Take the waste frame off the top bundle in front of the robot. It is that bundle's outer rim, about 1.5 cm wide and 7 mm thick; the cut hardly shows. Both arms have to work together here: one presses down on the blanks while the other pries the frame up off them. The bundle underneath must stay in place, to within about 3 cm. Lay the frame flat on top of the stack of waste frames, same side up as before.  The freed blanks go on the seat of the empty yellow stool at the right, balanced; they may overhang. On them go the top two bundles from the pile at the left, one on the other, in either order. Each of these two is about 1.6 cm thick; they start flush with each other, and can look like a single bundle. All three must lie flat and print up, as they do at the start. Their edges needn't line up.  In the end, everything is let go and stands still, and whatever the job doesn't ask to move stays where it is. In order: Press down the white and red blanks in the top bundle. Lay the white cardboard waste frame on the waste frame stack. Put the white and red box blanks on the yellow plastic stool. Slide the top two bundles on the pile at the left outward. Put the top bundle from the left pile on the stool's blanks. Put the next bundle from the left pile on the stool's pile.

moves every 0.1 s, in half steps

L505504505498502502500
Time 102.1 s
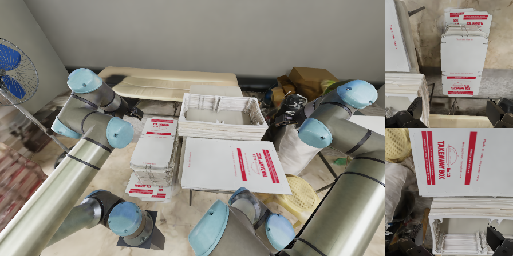C546 R611622370505587550400501508088 L429625384506588547401502510088

L520518519497512505500
L542540539494524509500
L568562559490538514500
L588588571488548521500
L606610576484558523500
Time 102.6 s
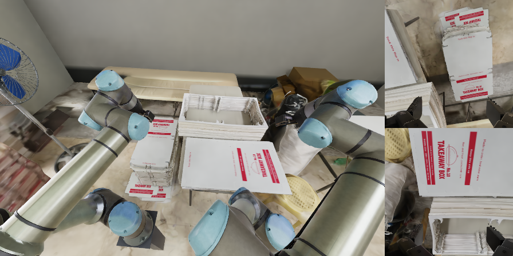C546 R611622370505587550400501508088 L442638395507592539406493534088

L617632574482566524500
L628650568480574524500
L632666555482578524500
L632678541482580524500
L626684523482578522500
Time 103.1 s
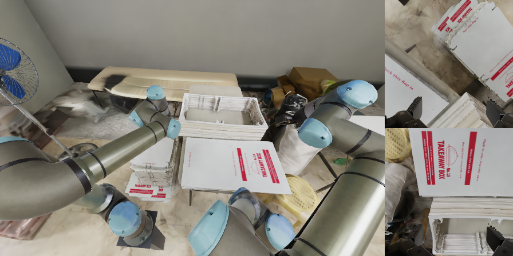C546 R611622370505587550400501508088 L471674408507598521443487581088

L617686507479576520500
L604680493481572516500
L588668482482568513500
L573648476484560511500
L556624473485548509500
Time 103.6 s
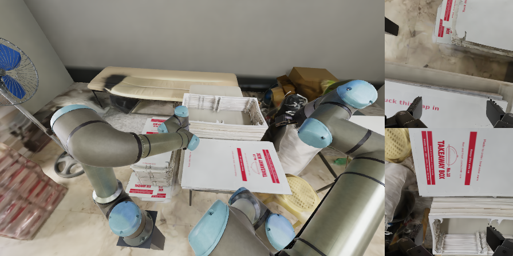C546 R611622370505587550400501508088 L491711405502600504494496600088

L538594477489536506500
L523558483494522503500
L511526492498510502500
L504506497
hold
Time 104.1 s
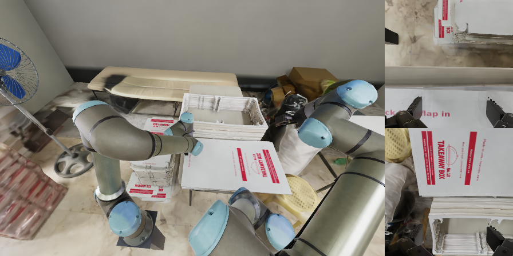C546 R611622370505587550400501508088 L495721403500600500507500600088

hold
hold
L502502500500502500460
L502504500500500500460
L500504500500500500460
L500504500500500500460
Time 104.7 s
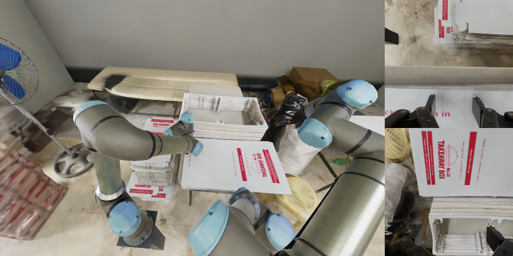C546 R611622370505587550400501508088 L496722403500600500507500600051

L500506500500500500460
L500508500500500500460
L500508500500500500467
L500506500500500500483
L500506500500500500492
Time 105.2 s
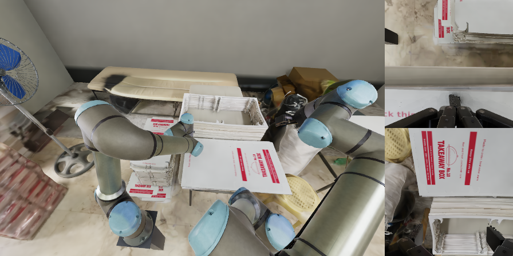C546 R611622370505587550400501508088 L496723403500600500507500600000

L500504500
L500506500
L500506500
L500504500
L500504500
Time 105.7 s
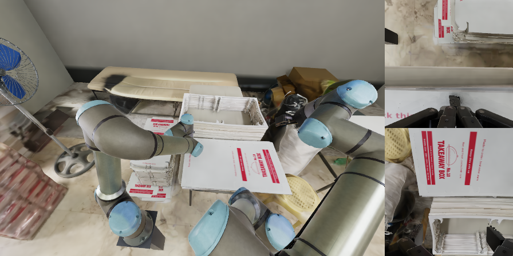C546 R611622370505587550400501508088 L496724403500600500507500600000

L500504500
L500506500
L498508500
L498508500
L500508500
L500500500
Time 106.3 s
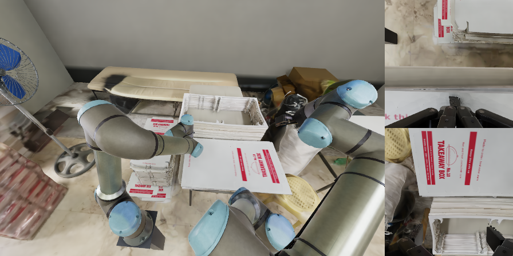C546 R611622370505587550400501508088 L496725403500600500507500600000

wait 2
L500496500
L500494500
L502494502
L503494504
L502496502
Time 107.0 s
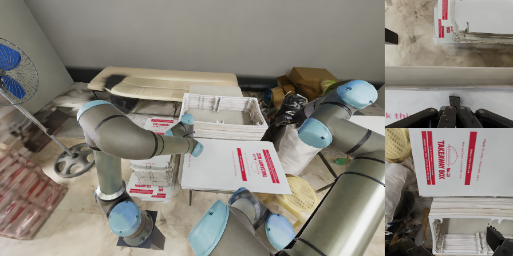C546 R611622370505587550400501508088 L496724403499600500507500600000

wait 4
L489498504
L477496506
L467494508
L467494506
L467494506
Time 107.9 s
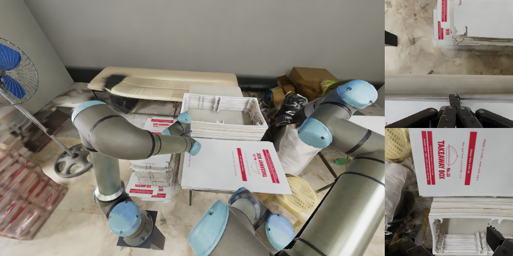C546 R611622370505587550400501508088 L491723404500600500507500600000

L465494509
L465494509
L474496505
L482510503
L487522505
